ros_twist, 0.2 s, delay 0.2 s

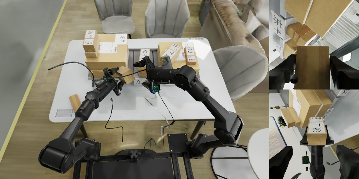R 251 19 414, 48 65 -59, -49 -36 -79, 83. L 329 124 303, 81 -52 -26, 49 37 79, 60. Camera -136 49 954, 50 0 -87, -1 -100 -1

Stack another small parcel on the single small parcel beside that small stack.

right_twist: {linear: {x: -0.001, y: -0.001, z: 0.002}, angular: {x: 0.00, y: 0.00, z: 0.00}}
right_gripper: {position: 0.084}
left_twist: {linear: {x: 0.001, y: -0.002, z: 0.005}, angular: {x: 0.00, y: 0.02, z: 0.02}}
left_gripper: {position: 0.049}
